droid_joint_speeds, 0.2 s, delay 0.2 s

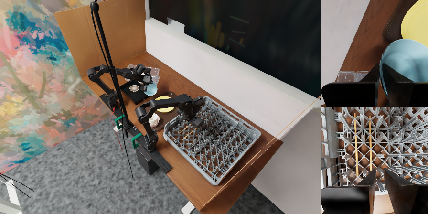R joints -21 79 68 -62 0 -21, 273 -353 179, 28 -10 -95, -2 -99 10, 13. L joints -17 69 39 -9 -3 52, 342 157 161, 76 -17 -63, -63 -44 -64, 4. Camera -325 -743 1100, 43 51 -75, 76 -65 0

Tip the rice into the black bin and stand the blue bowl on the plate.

[0.00, 0.00, 0.00, 0.00, 0.00, 0.00, 0.85, -0.13, 0.59, 0.29, 0.05, 0.36, -1.16, 1.00]
